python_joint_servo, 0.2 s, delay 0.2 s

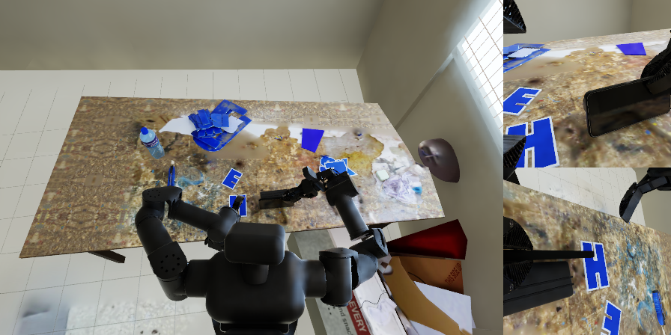R joints -24 -40 26 -87 -11 15 86, 399 -146 74, -19 80 -56, 97 9 -20, 12. L joints -73 36 -106 -143 86 88 90, 344 63 143, 82 -29 -50, -47 16 -87, 105. Camera -82 0 1311, 47 1 -88, 1 -100 -1
right.servo_j([-0.416, -0.696, 0.453, -1.514, -0.188, 0.270, 1.502])
right.gripper.move(0.012)
left.servo_j([-1.273, 0.627, -1.842, -2.498, 1.502, 1.539, 1.570])
left.gripper.move(0.105)

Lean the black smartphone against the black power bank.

right.servo_j([-0.461, -0.684, 0.495, -1.447, -0.196, 0.239, 1.495])
right.gripper.move(0.000)
left.servo_j([-1.297, 0.619, -1.871, -2.498, 1.509, 1.516, 1.569])
